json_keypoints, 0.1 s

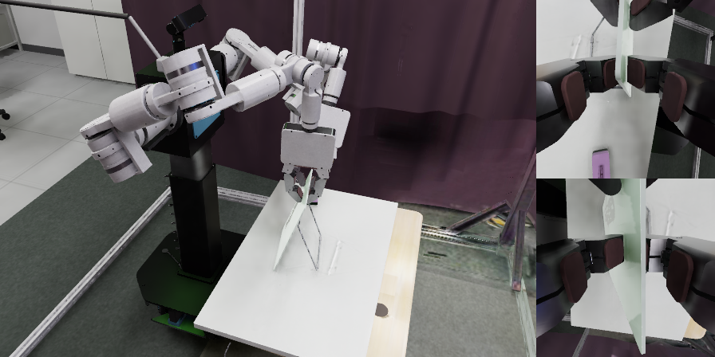R 483 -135 227, -5 11 -99, 99 11 -3, 14. L 467 -65 227, -8 -54 -84, -96 -19 22, 14. Camera 787 -1302 1131, -28 78 -56, 94 34 0
{"right": {"points": [488.5, -148.4, 346.6, 466.2, -136.9, 228.0, 499.9, -133.3, 226.9]}, "left": {"points": [477.1, -0.5, 327.9, 451.0, -68.3, 231.0, 483.1, -61.8, 223.6]}}

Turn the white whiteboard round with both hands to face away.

{"right": {"points": [476.1, -149.4, 350.0, 457.2, -139.2, 230.8, 490.3, -135.3, 230.5]}, "left": {"points": [465.9, -5.0, 332.8, 441.6, -69.8, 233.4, 473.5, -63.7, 227.1]}}
